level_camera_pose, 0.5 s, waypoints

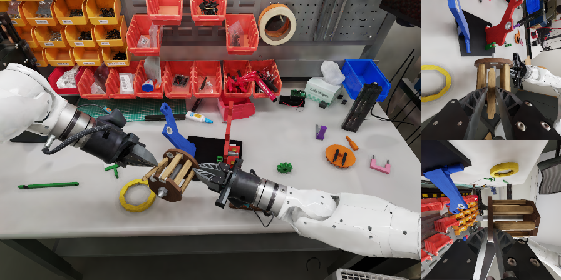R -31 514 372, -92 -5 39, -39 -9 -92, 9. L -141 483 353, 72 70 1, 68 -70 -22, 14. Camera 672, 0 74 67, 100 0 0
R492629343408495539461491408009 L465621338572570501568430478014

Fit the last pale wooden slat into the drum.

R492629343408495539461491408000 L467620340573568502567429478000
